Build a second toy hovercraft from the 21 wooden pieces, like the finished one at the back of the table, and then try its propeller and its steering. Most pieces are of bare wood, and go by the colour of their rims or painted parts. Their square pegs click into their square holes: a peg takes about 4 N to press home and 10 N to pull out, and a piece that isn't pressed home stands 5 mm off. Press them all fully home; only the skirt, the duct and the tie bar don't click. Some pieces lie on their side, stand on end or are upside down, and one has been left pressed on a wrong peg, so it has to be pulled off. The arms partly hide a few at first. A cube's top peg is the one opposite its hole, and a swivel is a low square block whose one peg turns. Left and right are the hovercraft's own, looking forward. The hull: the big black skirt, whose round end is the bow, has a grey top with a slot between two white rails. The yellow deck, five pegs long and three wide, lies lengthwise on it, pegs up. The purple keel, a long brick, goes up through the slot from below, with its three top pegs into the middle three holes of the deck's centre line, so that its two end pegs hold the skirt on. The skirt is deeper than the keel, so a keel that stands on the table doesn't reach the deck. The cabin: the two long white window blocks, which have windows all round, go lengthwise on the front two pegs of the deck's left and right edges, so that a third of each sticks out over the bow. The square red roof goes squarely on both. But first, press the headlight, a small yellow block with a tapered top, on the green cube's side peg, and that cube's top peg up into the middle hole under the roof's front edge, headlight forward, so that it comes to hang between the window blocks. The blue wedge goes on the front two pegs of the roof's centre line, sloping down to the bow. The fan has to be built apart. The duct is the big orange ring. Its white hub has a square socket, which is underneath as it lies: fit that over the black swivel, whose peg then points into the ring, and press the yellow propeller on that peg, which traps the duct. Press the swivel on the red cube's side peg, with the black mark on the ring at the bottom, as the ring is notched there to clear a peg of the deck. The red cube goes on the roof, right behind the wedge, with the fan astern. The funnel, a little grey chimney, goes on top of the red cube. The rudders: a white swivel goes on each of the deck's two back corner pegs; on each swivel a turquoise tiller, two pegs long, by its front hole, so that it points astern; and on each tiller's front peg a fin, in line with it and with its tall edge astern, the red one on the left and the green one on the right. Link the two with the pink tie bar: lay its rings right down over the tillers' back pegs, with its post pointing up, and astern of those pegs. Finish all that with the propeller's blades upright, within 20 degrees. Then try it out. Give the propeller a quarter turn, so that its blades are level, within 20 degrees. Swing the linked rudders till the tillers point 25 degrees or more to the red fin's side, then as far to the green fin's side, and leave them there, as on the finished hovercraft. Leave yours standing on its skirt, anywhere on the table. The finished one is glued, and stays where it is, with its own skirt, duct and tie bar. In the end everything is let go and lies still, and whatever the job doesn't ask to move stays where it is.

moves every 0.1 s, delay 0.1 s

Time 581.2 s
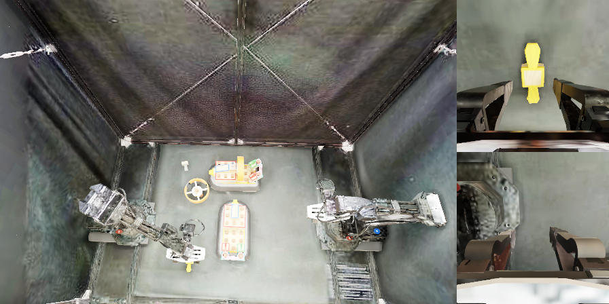C564 R591759301499600499400499503045 L457799267500600491400500505052

hold
L501502500
L501504500
L501507500
L500509500
L499511501
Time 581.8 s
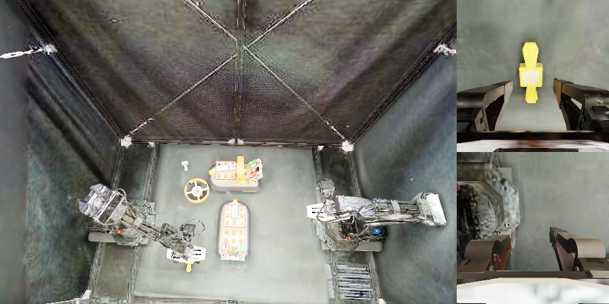C564 R590759301499600500400499503045 L458800266501600491400502504052

L498512501
L498512501
L498512501
L498509500
